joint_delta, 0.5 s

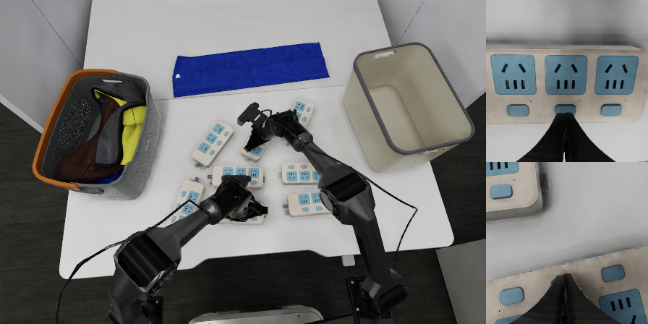R joints 23 142 -116 11 46 -26, 517 -45 42, 30 31 -90, 70 -72 -1, 0. L joints -47 114 -74 -2 53 -42, 247 28 60, -1 -3 -100, -13 -99 3, 0. Camera 39 21 1004, 37 -2 -93, -9 -100 -2

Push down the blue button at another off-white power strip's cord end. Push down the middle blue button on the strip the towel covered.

R500508489498516503500 L493499488505508492500
